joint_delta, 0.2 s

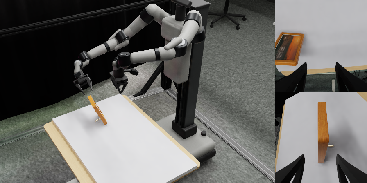R joints -35 21 -14 -51 7 12 -87, 559 -158 169, 2 87 -49, 91 -22 -36, 49. L joints -72 28 -56 -63 -27 -73 -76, 492 109 305, 0 -1 -100, 13 99 -1, 45. Camera 1241 1370 1292, -47 -68 -56, -82 57 0

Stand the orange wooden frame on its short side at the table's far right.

done
